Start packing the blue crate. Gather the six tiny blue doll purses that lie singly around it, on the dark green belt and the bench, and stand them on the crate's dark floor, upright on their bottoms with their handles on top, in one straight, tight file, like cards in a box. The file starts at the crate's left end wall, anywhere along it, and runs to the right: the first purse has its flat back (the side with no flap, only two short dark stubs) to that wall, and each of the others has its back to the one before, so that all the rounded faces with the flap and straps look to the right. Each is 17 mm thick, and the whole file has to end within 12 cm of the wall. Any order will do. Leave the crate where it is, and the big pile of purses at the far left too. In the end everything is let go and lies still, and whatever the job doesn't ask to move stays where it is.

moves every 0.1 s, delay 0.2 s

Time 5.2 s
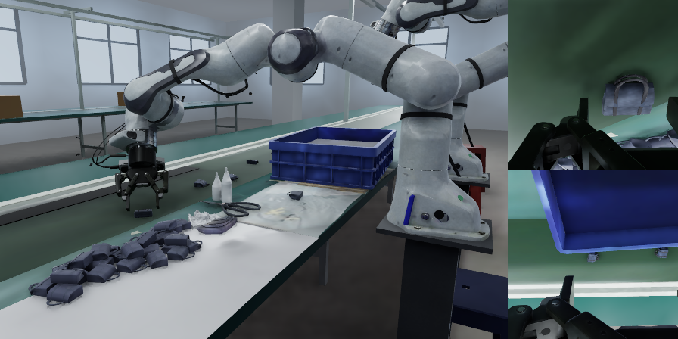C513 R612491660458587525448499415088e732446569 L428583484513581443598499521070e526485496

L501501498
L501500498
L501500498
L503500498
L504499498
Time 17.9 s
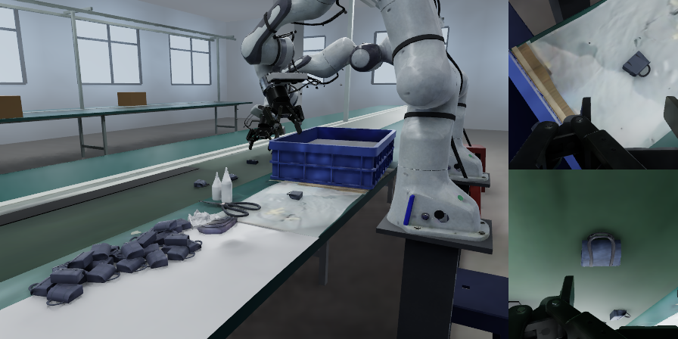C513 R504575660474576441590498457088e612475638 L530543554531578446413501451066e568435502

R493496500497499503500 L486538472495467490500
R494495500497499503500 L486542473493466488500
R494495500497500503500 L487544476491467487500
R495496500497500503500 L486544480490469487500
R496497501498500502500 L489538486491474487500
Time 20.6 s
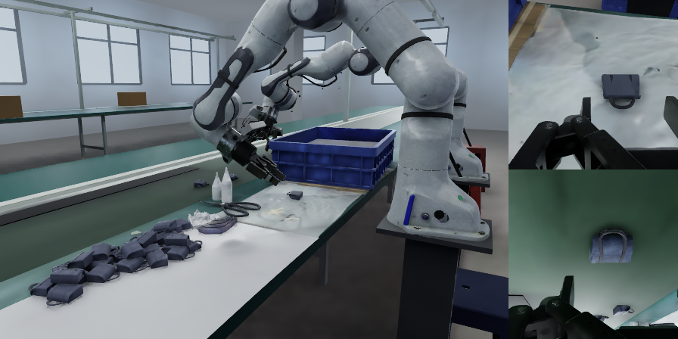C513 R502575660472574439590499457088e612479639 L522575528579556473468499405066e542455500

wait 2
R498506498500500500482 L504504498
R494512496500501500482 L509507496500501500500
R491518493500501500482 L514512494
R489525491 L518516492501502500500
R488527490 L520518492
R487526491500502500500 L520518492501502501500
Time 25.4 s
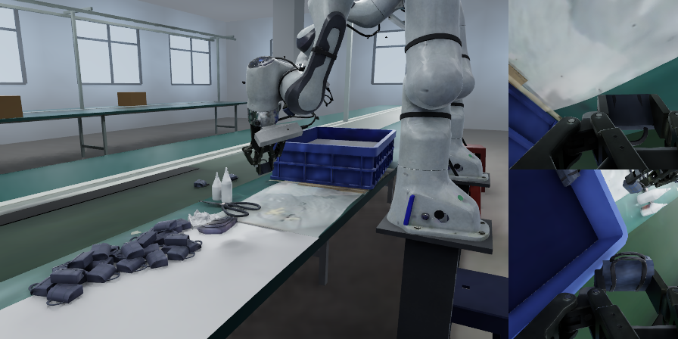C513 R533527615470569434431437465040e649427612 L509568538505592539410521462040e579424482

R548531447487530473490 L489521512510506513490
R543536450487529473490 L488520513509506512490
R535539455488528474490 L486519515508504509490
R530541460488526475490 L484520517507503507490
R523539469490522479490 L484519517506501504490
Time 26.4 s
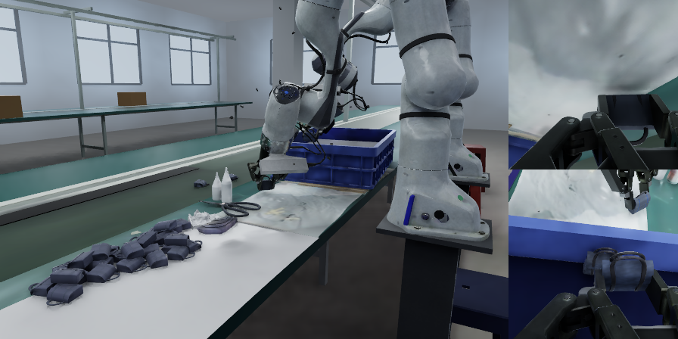C513 R550550582467566432408494539040e653424604 L509581538487585551403500476040e567429486

R506514496500503496490 L485502512504498500490
R506508498501502498490 L485502512504498500490
R507505499 L486502512504499500490
R507504499 L486502512504499500490
R508504499 L488502511504499500490
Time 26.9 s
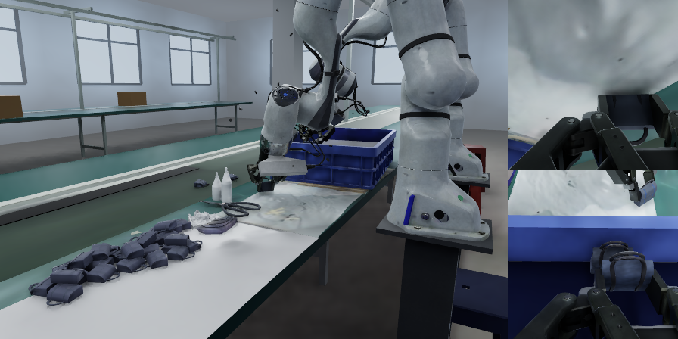C513 R550556580468566432410501543040e648426604 L508582538487585551403500476040e565430486

R508504499 L492502509503499500490
R509504498 L496502506
R509503499 L499500503
R508502500 L501499501
R506500501 L502497500
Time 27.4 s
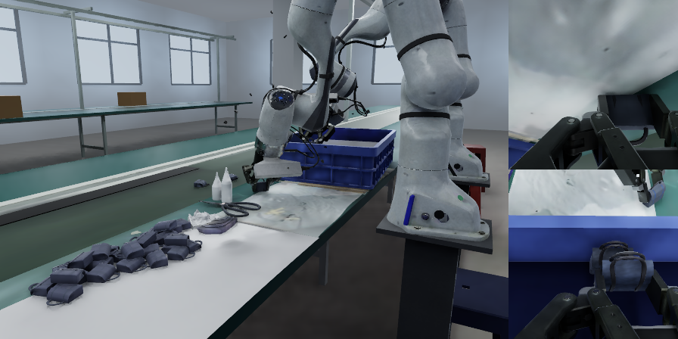C513 R550556579467566433410500544040e648426604 L505583541486583553403500475040e562432486

R503497502 L502497499
R502496501 L502497499
R501495500 L502497499
R501495499 L502497499
R501496499 L502497499
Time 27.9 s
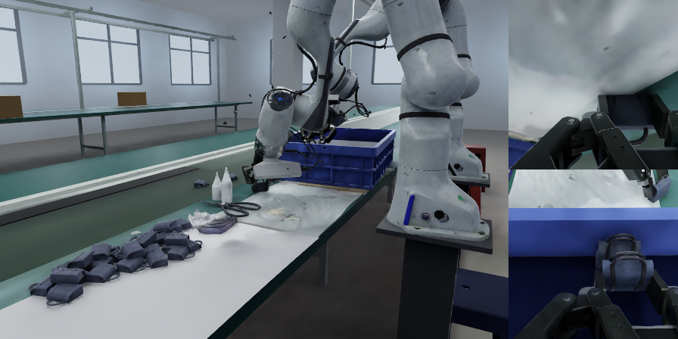C513 R551558579468567433410501544040e648426604 L504583542487583554403501475040e561432486

R501497499 L502497499
R501498500 L502497499
L502497499
L502498499
L502498499
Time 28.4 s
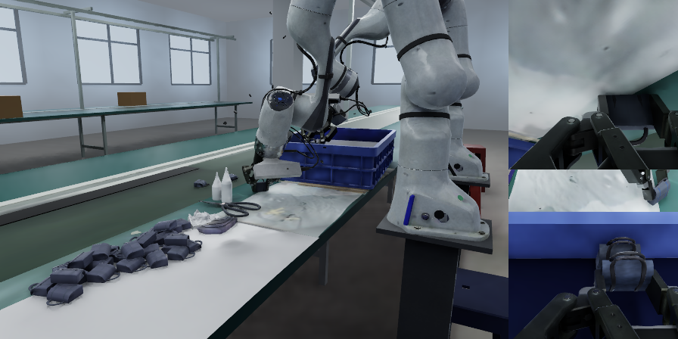C513 R552557579468567433410501544040e649426603 L504583542487583554403501475040e561432486

L502499500
hold
hold
hold
hold
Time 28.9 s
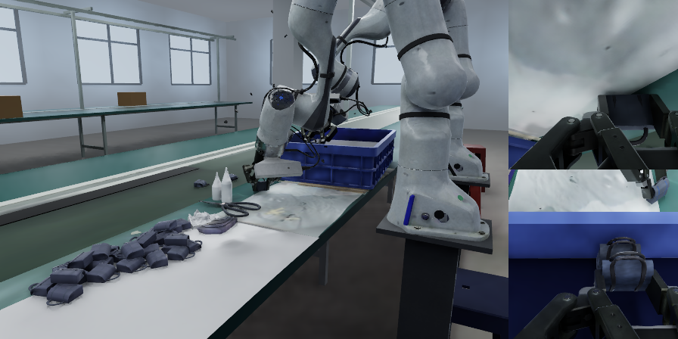C513 R552557579468567433410501544040e649426603 L505583541486583554403500475040e562432486

R499504499 L500501501500500500540
R498507497 L500501501500500500540
R497511496 L500501501500500500540
R496516494 L500501501500500500536
R496518494 L500500501496500499524
R495520494 L500499501493500498512
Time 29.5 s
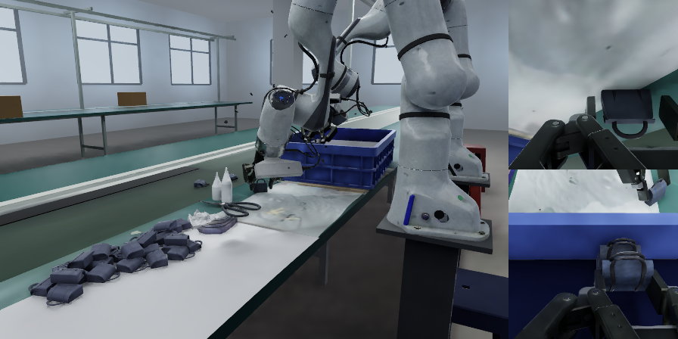C513 R552557579467567433410500545040e649426603 L505583541486583554403500475065e563432486

R494519494 L499498501487500497500
R492516494 L498497503483500496500
R491514495 L496495505479500495500
R490512496 L495496504481499496500
R489511498 L496497502482499497500
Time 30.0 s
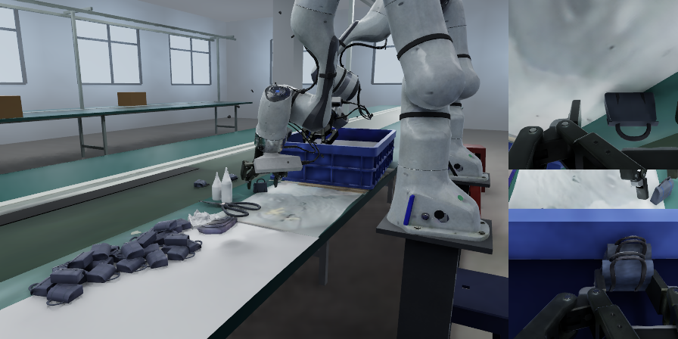C513 R552559577467566432410501544040e647427603 L506583541490589545403502476083e564431488

R489510499 L498498498479499497500
R490510499 L498498498479499497500
R490510499 L499498498482499498500
R490511499 L499499500480499497500
R491510499 L498500501478499497500
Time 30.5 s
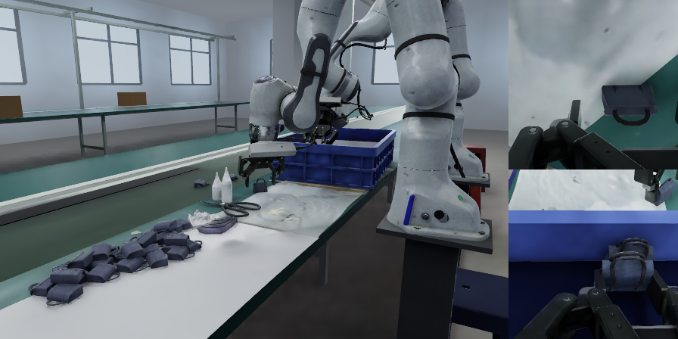C513 R552560576467566432410501544040e647427603 L505583543496597522403502476083e568431494

R493508500 L494502502477499497500
R496505501 L490504504476499497500
R498501501 L487508504478500498500
R500498501 L483512502480500499500
R500497501500500500526 L481514501484500501500
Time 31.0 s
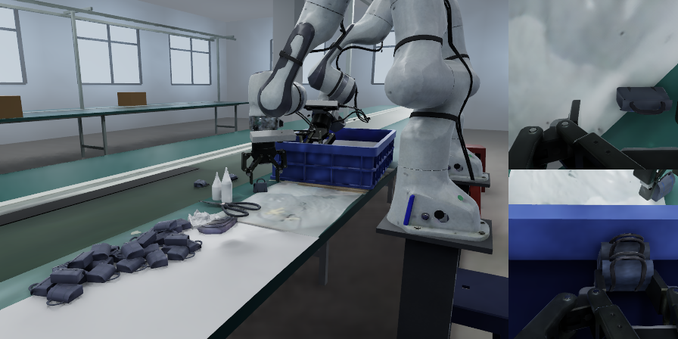C513 R550563576468567433410501544040e643428603 L509581543504600497403503475083e574431501

R500498501500500500526 L481514499487500502500
R501498501500500500526 L482512498490500503500
R501498501500500500521 L484509498493500503500
R503490506500500500509 L485507498494501503492
R505482511 L485505497495501503492
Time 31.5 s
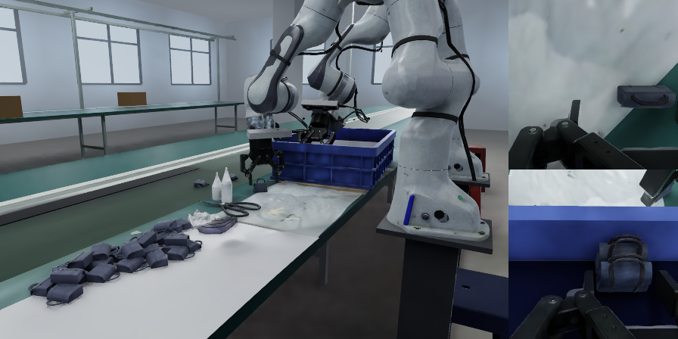C513 R549563576468567433410500544057e643429603 L508583544508598484403504475083e573434507

R506471518501500499500 L485505497495501504485
R509462524502500498500 L487505498496500503493
R511453530505500494500 L492505500498500502486
R512449534507501491500 L496504501499500501492
R511447541511501488500 L499502500499501501460
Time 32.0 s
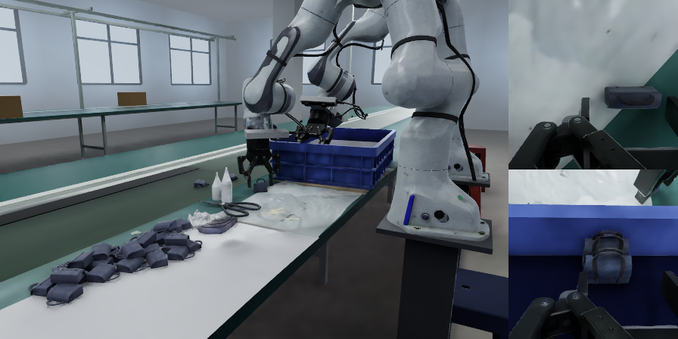C513 R548558581467569435410499545066e646427604 L505584543506598480403501475068e572436509

R508448548514502486500 L500499500500501500460
R503452556516503484500 L501498500501500500460
R498458562517503483500 L501498500501500500460
R494467568518504482500 L502490500501500500460
R491476572519504481500 L503482501501501500460
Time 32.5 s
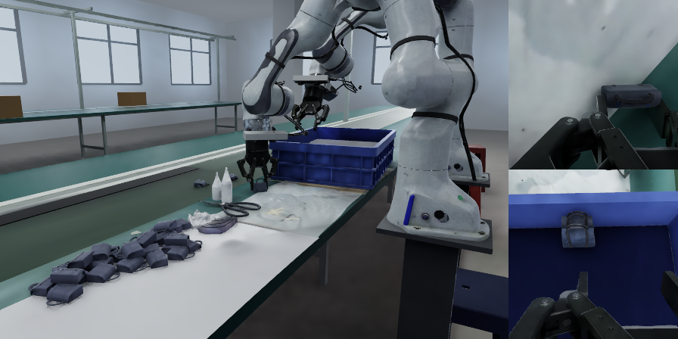C513 R547541599476583449411502546066e658423605 L504585544505598479403500475042e571437510

R489485576520505481500 L505469503501506500460
R485494578521505480500 L508458504501511500490
R482504581522505480500 L514447509502520499490
R479510582523505480500 L520440512503527499490
R479516583524505480505 L529436516502534498490
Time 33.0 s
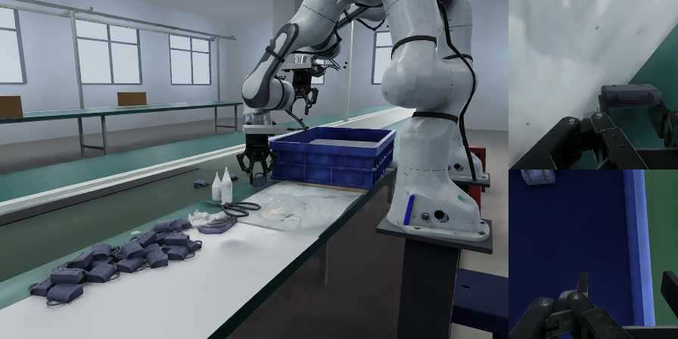C513 R543531622488594469414505550066e656423607 L503581544503598478402498479040e573435508

R479519584524506480500 L537435519502538498490
R481522583524506481500 L544438525501539498490
R481523583525507482500 L548442528501538498490
R483525581526506482500 L549450530501529498490
R484526579527506483500 L548457530500520498490
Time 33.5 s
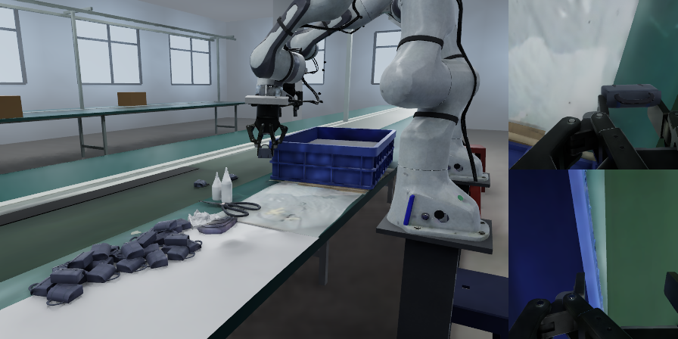C513 R534537652508600498417508556071e636434613 L511557554494598479402498522040e583426496

R485528578527506483500 L545466529500512499490
R486530577528506483500 L542471529500508499490
R487533576528506484500 L540476531500504499490
R488535575528505485500 L541479533
R489535570524504488500 L544484536
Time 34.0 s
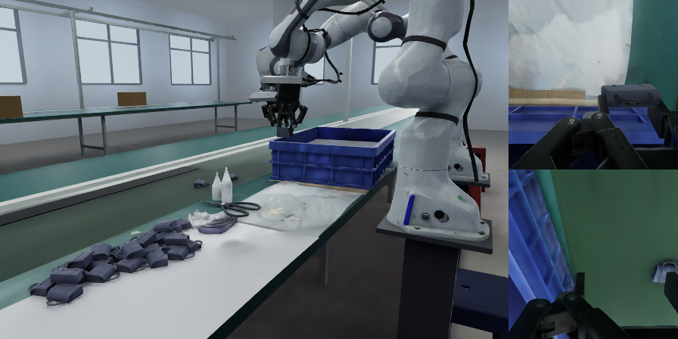C513 R529550678525594522421506561071e618452617 L527543567490598481409499542040e590423489

R491534566521504491500 L547489538
R493528558516503494500 L549500538
R496523552512503496500 L550510538501500497490
R499516544509503497500 L544525532500499496490
R501511538508502497500 L538535527500499496490
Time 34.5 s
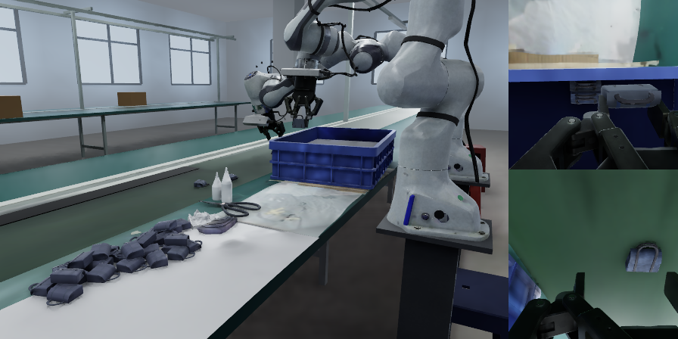C513 R526569699535586538423503564071e606475622 L542537579487597481410497544040e593423491

R502505529507501497500 L527542518501499496490
R501501522506501497500 L519544512502499496490
R501495515506500497500 L512540505502499496490
R501490511505500497500 L509535499502499496490
R501488509505500497500 L507525498502499496490
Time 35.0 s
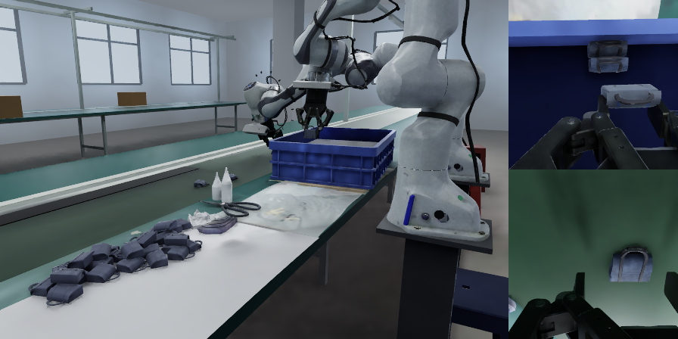C513 R526578708536585539425501566071e605487628 L552549586487597479410497544040e593425499

R502487508505500497500 L506518497503499496490
R503487508505500497500 L505510499503499497490
R504488508505500497500 L504506500503499497490
R504489508505500497500 L504504501503498497490
R503492506504500498500 L504503501503499497490
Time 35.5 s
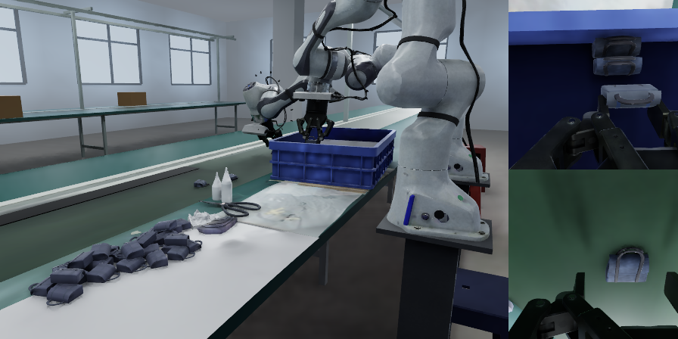C513 R525577709536584540425501566071e604489628 L552557585488597479410498544040e592427503

R501496504503500499500 L504503501503499497490
L505503501503499497490
L505503500502499497490
L505502499501499497490
L504500500
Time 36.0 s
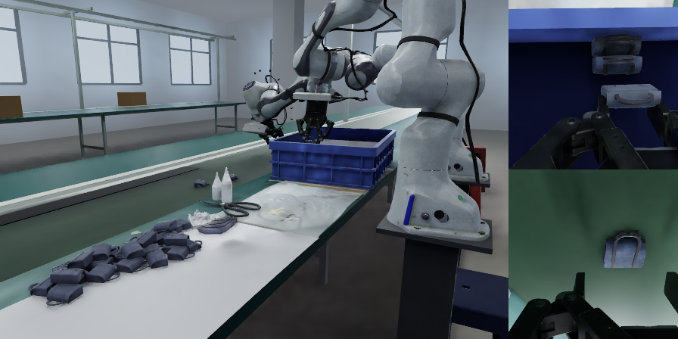C513 R526575711537582543424500565071e604489628 L552557585488597480410498543040e592427503

L503499500
L502498501
hold
hold
hold
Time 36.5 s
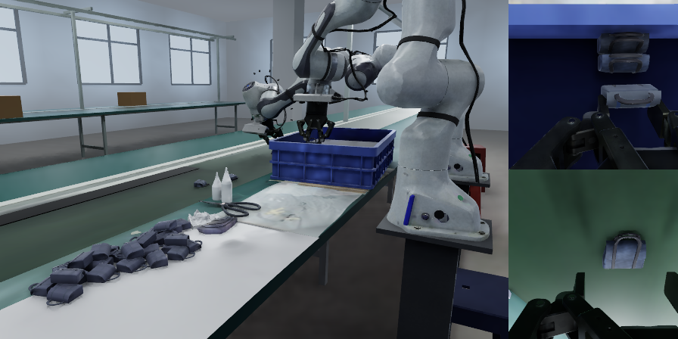C513 R526575711538582544424500565071e604489628 L553558585491598481409500542040e592427502

hold
hold
hold
hold
hold
hold
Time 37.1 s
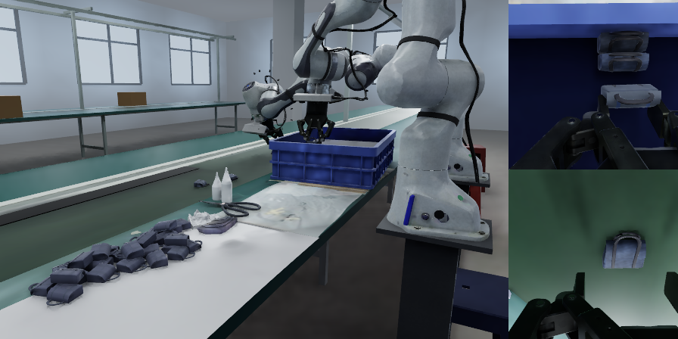C513 R526575711538582544424500566071e604489628 L554558585491598481410500543040e592427502

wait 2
R501506504 L500505498
R502512507 L500510496
R503518511 L499514495
R503522515 L499518494
R502522515 L498518495
R501521514 L497517496
R499516511 L497515497
